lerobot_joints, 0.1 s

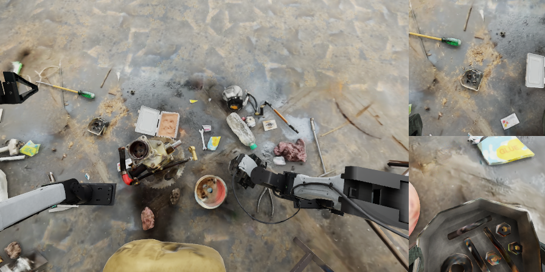R joints 75 105 19 35 10 14, 113 -146 81, 34 56 -76, 84 -54 -2, 85. L joints 12 76 98 -84 6 11, 274 485 440, 47 0 -88, 0 -100 0, 98. Camera 60 6 850, 24 0 -97, 2 -100 1
{"right_j1.pos": 74.8, "right_j2.pos": 104.7, "right_j3.pos": 19.1, "right_j4.pos": 35.4, "right_j5.pos": 10.1, "right_j6.pos": 14.0, "right_grip.pos": 87, "left_j1.pos": 11.8, "left_j2.pos": 76.5, "left_j3.pos": 98.4, "left_j4.pos": -84.1, "left_j5.pos": 5.8, "left_j6.pos": 10.7, "left_grip.pos": 100}

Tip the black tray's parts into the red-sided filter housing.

{"right_j1.pos": 83.8, "right_j2.pos": 95.6, "right_j3.pos": 32.8, "right_j4.pos": 2.4, "right_j5.pos": 25.0, "right_j6.pos": 33.1, "right_grip.pos": 71, "left_j1.pos": 11.8, "left_j2.pos": 76.5, "left_j3.pos": 98.4, "left_j4.pos": -84.1, "left_j5.pos": 5.8, "left_j6.pos": 10.7, "left_grip.pos": 100}
